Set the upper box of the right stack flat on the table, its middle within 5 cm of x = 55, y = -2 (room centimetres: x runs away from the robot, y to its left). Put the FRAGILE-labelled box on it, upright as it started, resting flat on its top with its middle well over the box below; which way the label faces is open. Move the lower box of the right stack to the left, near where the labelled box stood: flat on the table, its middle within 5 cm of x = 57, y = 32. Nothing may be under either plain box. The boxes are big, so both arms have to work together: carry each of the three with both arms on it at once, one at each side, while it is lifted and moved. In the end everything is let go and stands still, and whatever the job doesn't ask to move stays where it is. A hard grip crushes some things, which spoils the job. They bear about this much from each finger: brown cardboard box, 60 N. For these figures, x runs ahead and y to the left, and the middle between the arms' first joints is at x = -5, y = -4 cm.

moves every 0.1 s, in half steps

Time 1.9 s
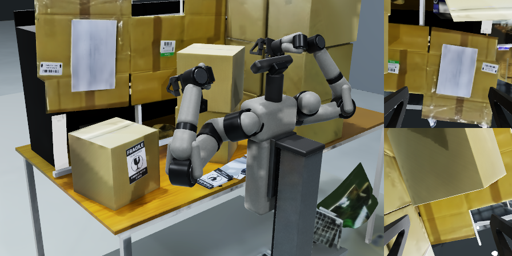C520 R568589722440539570420468449089e651637687 L485603640443540572422504437089e492644554

R511502509496500505500 L484498497506502487500
R517506520492498509500 L468496497510504475500
R536512532485496518500 L434498489523506454500
R548520542480496525500 L413504485532508443500
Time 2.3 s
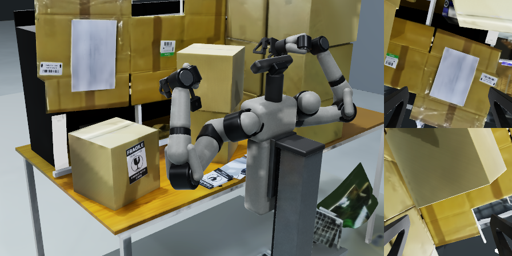C520 R572590725435538565425458449089e651641684 L476602639456544579424528442089e493647554

R560524547477500531500e499564473 L393512482538508435500
R563526547478500533500e495566472 L391514485539508434500e514532496
R565522538481500539500 L384514490543508432500e506522499
R564518532481502542500 L384512495545506433500
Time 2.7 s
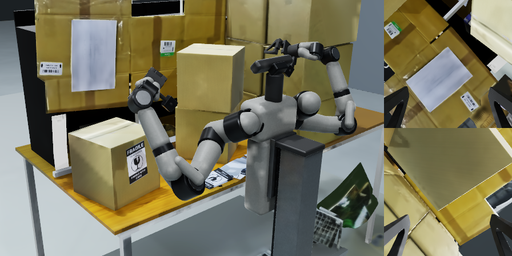C520 R584595734426531559438434457089e650653678 L454606636481534592446575461089e494654554

R563528531480502543500 L383514507545506433500
R558534530480500543500 L385508511545504436500
R553534523480498549500 L381504521544502435500
R547538521481496552500 L385498526544502435500
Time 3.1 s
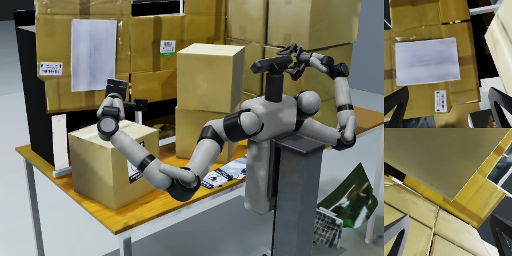C520 R595601738417513555464413466089e648665669 L429611639494509599491599491089e490655557

R536544517480490556500 L390492539541502435500
R527550512477484559500 L390488542536500434500
R504558501476472563500 L399484544531500432500
R489564494476466566500 L407482543528500432500
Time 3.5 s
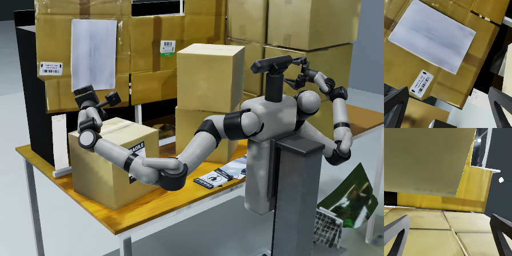C520 R599612741411483542509402480089e641676661 L407613647492487599541590515089e482648562

R461572481476456561500 L424484541522506435500
R445574473477450556500 L435486537517510439500
R419576459479444547500 L449486533511512446500
R406576451480442540500 L460486532508514452500
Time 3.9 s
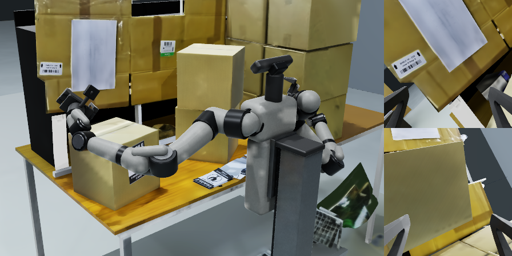C520 R585628735412454514547412508089e635684656 L394615655492481598577561518089e475641568

R395568442481444529500 L470492530503516459500
R392564439482448519500 L475494526502516463500
R386554434485454508500 L480500525497516466500
R380548435486458501500 L484504523494516469500
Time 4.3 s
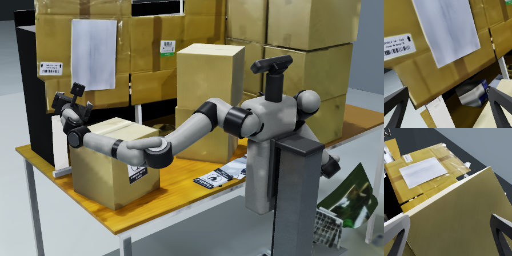C520 R563642723418444491550422538089e631687656 L389619660498485599592537507089e472636574

R379536433491462495500 L488502518490514471500
R377534435492466491500 L490504518487514471500
R371530440497472485500 L496508515483512473500
R370526444500476482500 L498510512480510473500
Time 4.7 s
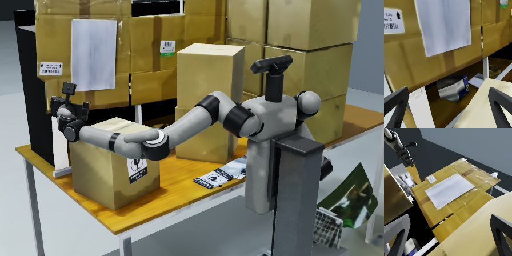C520 R538650710418448476534422553089e623690659 L388623663506495600599516495089e469632579

R366516451502482478500 L501516506478510474500
R364514455505484475500 L502516501475508474500
R361510460508486475500 L508516496475506474500
R360508465510488472500 L512516492472504474500
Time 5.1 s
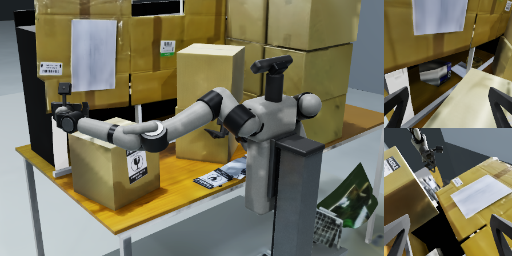C520 R510653701414463466514417553089e611692663 L390629664513510599599494488089e468626581

R358510468516492469500 L514524483468502473500
R359506469518494468500 L516522474466502475500
R357506478524498465500 L518520466465500473500
R356508482529500462500 L522524461463496472500
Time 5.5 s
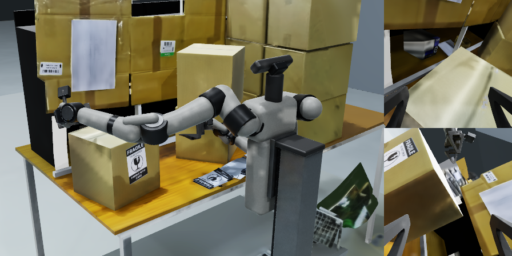C520 R481657695409490460491410542089e594690672 L394637659519530593595470491089e469619580

R361506492535502461500 L526526456465494473500
R368504497538502461500 L531526456466494475500
R395498501535504467500 L526522462473494480500
R421494502532504474500 L522516467476496485500
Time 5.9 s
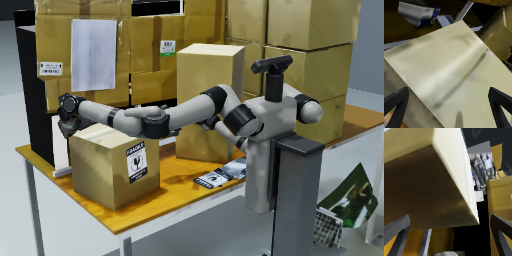C520 R457658694410522463469407521089e578682682 L400643652522546586588453503089e470614577

R459496502517502486500 L511504481488498493500
R486502501505500494500 L502494494
R500504500 L498492499
R502506501 L498492499
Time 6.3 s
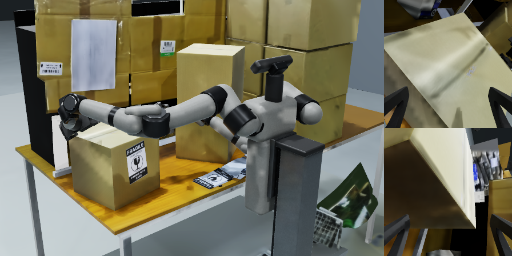C520 R454657694410526465466407517089e574680684 L401644650523548585587450505089e470613577

R502506501 L498492499
R502506501 L498492499
R502506501 L498494499
R500506500 L500496497
hold
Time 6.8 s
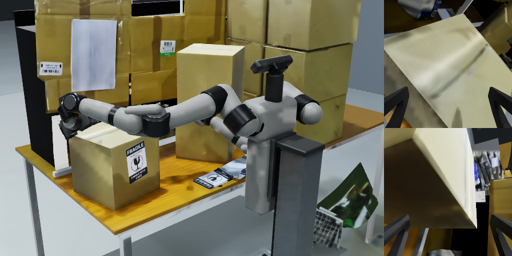C520 R454657694410527465466408517089e575680684 L401643650523548585587451505089e471613577

hold
hold
hold
R503526500502498494500 L506522502498500499500
R504550498506496489500 L512544502497498497500
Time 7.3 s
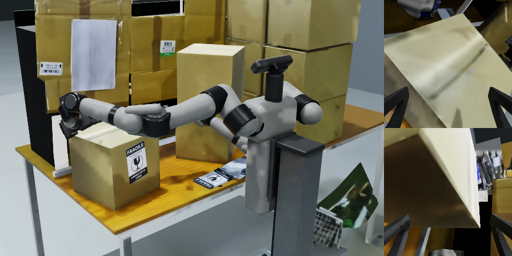C520 R454661694411529465463408516089e575679684 L401644651523548585587451505089e471613576

R506564499509494486500 L508562499
R504560498509492489500 L504570495497498495500
R497548495508492491500 L509558502497498495500
R491538492506494492500 L512544510
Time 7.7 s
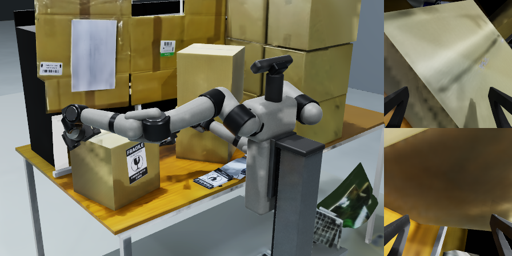C520 R454673694416539463454412511089e576679686 L403655651523549584586449506089e471616574

R486526486507494495500 L518534515
R484520484505494497500 L515530510498498496500
R477504481 L520520514
R471490476 L527512520
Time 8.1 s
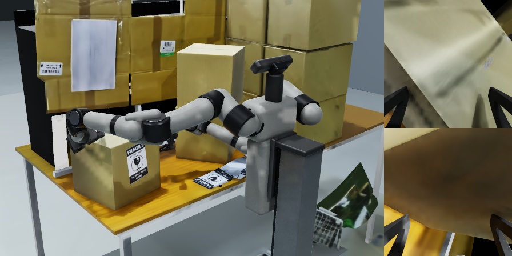C520 R452679693419544462450414507089e574678686 L405658654521550584586450509090e471616573

R478484482 L523508514
R488484483499498504500 L518506507
R491484482499496504500 L518506510503504497500
R493486484499496504500 L517506511503504497500
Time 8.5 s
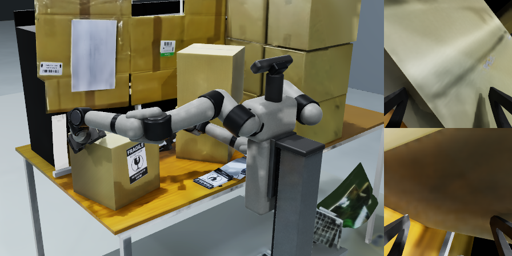C520 R451679692419544462450414507089e573677686 L406658653519552583586451510090e472615572

R492484485501496506500 L517506511504506495500
R492484485 L517506511504506495500
R492484485 L514506511504504495500
R493484484 L514506511504504495500
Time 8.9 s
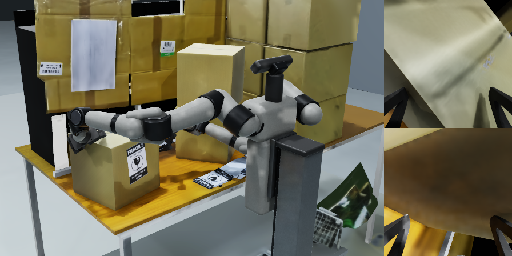C520 R451679692419544462450414507089e573677686 L406658653520552583586451510090e472615572

R493484484 L514506511504504495500
R493484484 L514506511504504495500
R493484484 L514504511504504495500
R493484484 L514506511504504495500
R493484484 L514506511504504495500
R493468484 L514490511502504494500
R493454484 L514476511502504494500
R491436480500492503500 L513460506502500494500
R488420474502488504500 L509442505504498498500
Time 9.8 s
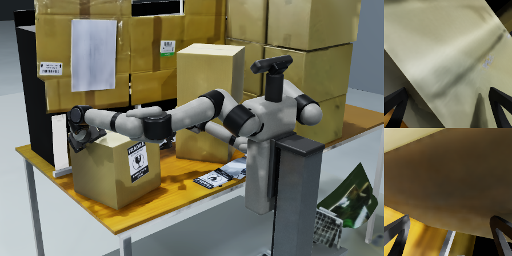C520 R451677692421547461447416506089e572676686 L406656652520552583585448512090e472613571

R476412444503488505500 L497434479504492501500
R466416415501488506500 L485434456503488503500
R466448391501484506500 L476468438500484500500
R466474394502486507500 L476498438501486498500
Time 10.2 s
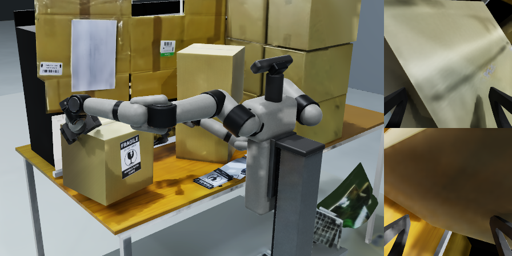C520 R446669680424550458445417501089e567674685 L401646642509553584584451521090e476604568

R475498417502490510500 L487534456502490494500
R481508435499492514500 L499544473502494494500
R492514457499492514500 L508536496507500495500
R498510459499490514500 L510530503505500497500
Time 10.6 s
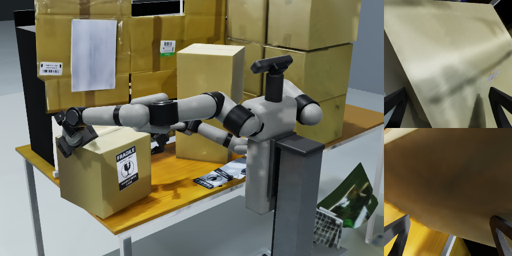C520 R444676673424548456447415499089e567676683 L399655635506553584582449527090e477603567

R498504467500490513500 L511524512505502497500
R497502472498492512500 L511522512505502497500
R509496486498494509500 L498512506506504499500
R521490497498494509500 L486506499506502499500
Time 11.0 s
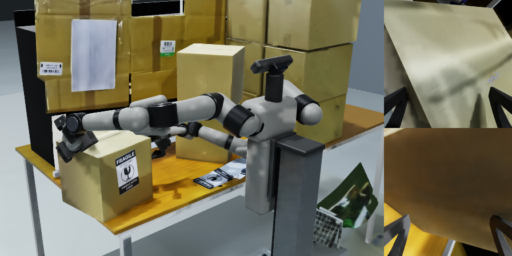C520 R446679671423545454451413497089e568677683 L399658635506552585582449525090e476605567

R530490507498494509500 L478506489
R532494518499496507500 L474508481
R521498515 L480508483
R508500506 L490508490
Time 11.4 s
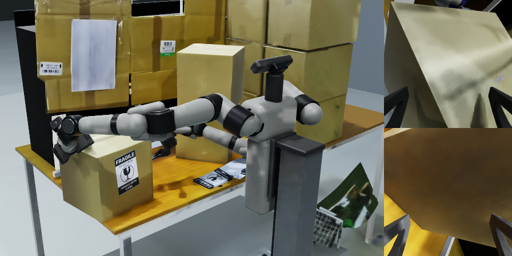C520 R450678674423543452453412496089e572678684 L396659634507550586582448523090e474610568

R501494496 L495504493
R499492494 L494502492
R499490494 L494500492
R498490496 L494500492
R500492497 L495500493
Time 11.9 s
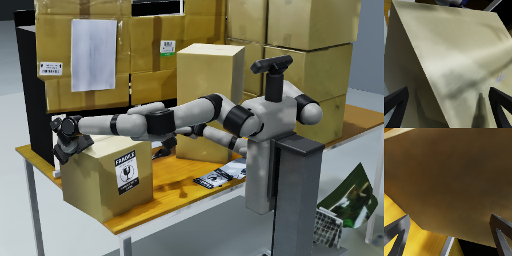C520 R450678674423543452453412496089e572678684 L396659633507550586582448524090e474610568

L497502495
hold
hold
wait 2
R499478502499488504500 L500478500503498503500
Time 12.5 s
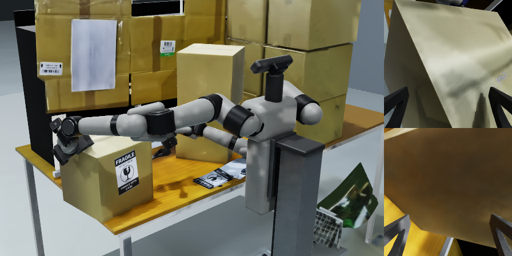C520 R451677672424541450455411496089e571677684 L396659633507550586582447524090e474610568

R497456503499478507500 L498456499506500502500
R491428514501470514500 L498426496510500503500
R488406511501464521500 L500408500514502501500
R498392506494464513500 L516410524522508495500
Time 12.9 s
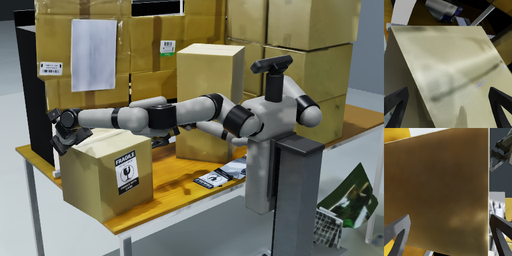C520 R451663673433531433466406491089e564667691 L396647633507544590582446520090e475606568

R509384502489468507500 L535424552530514489500
R522376505489474501500 L557436576538520482500
R526370509486478499500 L572444591542526478500
R528368513484482497500 L585442599544530475500
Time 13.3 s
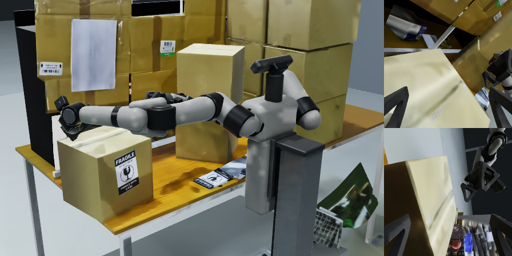C520 R456636673447519418471404497089e558653697 L406634646523518596576435494090e475607568

R523370516484486494500 L587436598546530473500
R509368518480494486500 L593428598546532473500
R497362519478498479500 L595426592546532473500
R485362521477504468500 L597428583543534476500
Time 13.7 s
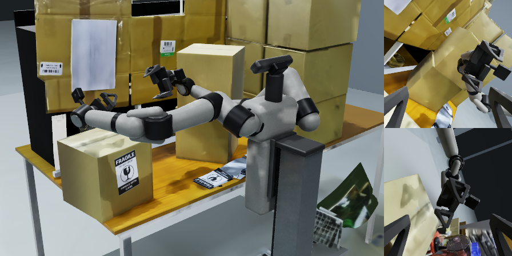C520 R457610678451509413460409513089e556642701 L423622665542484589558429459090e472615571

R473364527478508458500 L598428576539534478500
R467372537480516452500 L596424566535534480500
R465378549481522448500 L596424559531534481500
R473392564481530445500 L595426555524532486500
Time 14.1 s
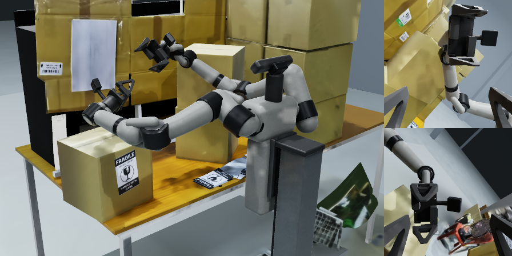C520 R450585687444512418435432534089e554623703 L441609677556459572536434434090e470623577

R483402574482536443500e511364496 L597426555520534488500
R505418595483546445500e530372499 L602422556512534495500
R521426616487556447500 L606424560505534497500
R548442628487556456500 L604424560499532504500
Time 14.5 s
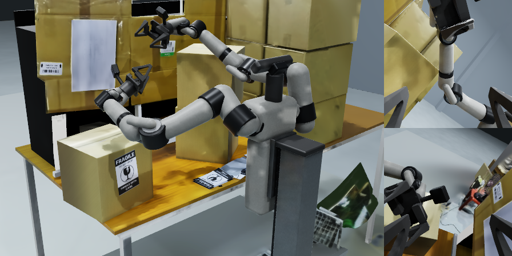C520 R450571706428528436431465563089e559600702 L460596689568453556518437425090e468626588

R560462628488554461500 L596428559494528508500
R576480628489552470500 L584438559490520512500
R586492628489550473500 L582446558487518515500
R594498625491546477500 L578454557485512518500
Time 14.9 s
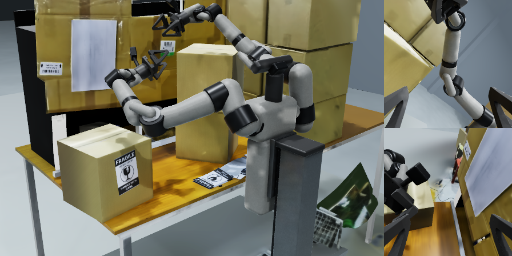C520 R465567731417539460452485586089e569590703 L476587701579463550513431429090e467620602

R597506614489542478500 L573458556485508521500
R603510608488540483500 L569462552486504523500
R608514608488540483500 L569464552485502524500
R615518603487538484500 L567472550485500527500
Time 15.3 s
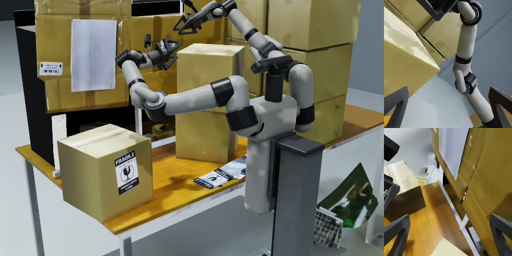C520 R484570753414547480476497597089e579586705 L488581712583482552524426437090e470610612

R614516594487536487500 L564472551487498528500
R619520591486536491500e557504516 L563476549487494531500
R622524588486534491500e555506515 L561482548486492533500
R623534589486536491500 L561484545489490532500
